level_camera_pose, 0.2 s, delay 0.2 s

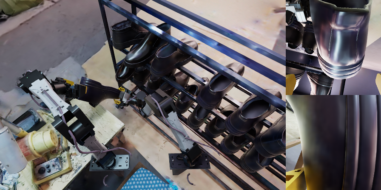R -174 897 560, -93 -3 36, 33 -46 82, 62. L -326 661 466, 51 63 59, -85 24 47, 94. Camera 934, -1 85 53, 100 1 0
R457724390407497536533454582062 L418665367551563559415524547094

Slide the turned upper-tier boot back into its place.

R456720391407493535534452581021 L420667366552565556416527548094
